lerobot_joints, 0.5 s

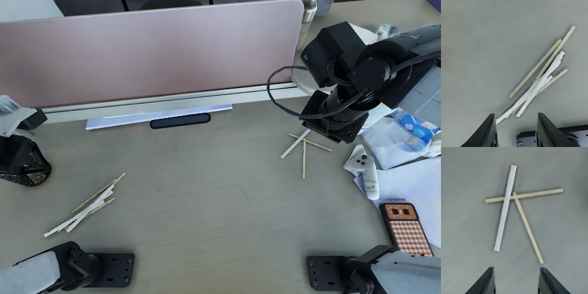R joints 25 88 80 -70 18 58, 300 -226 176, 29 -20 -94, -56 -83 1, 30. L joints 24 76 70 -81 3 31, 204 394 170, 7 -2 -100, -11 -99 1, 30. Camera 60 -3 554, 44 1 -90, 1 -100 -1
{"right_j1.pos": 25.2, "right_j2.pos": 88.4, "right_j3.pos": 79.5, "right_j4.pos": -70.4, "right_j5.pos": 17.7, "right_j6.pos": 57.6, "right_grip.pos": 31, "left_j1.pos": 24.4, "left_j2.pos": 76.1, "left_j3.pos": 70.2, "left_j4.pos": -81.0, "left_j5.pos": 2.8, "left_j6.pos": 30.9, "left_grip.pos": 31}

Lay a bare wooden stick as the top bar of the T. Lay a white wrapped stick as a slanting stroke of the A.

{"right_j1.pos": 29.4, "right_j2.pos": 94.3, "right_j3.pos": 80.2, "right_j4.pos": -69.7, "right_j5.pos": 21.5, "right_j6.pos": 71.5, "right_grip.pos": 20, "left_j1.pos": 26.5, "left_j2.pos": 76.3, "left_j3.pos": 66.5, "left_j4.pos": -79.1, "left_j5.pos": 0.7, "left_j6.pos": 35.3, "left_grip.pos": 20}
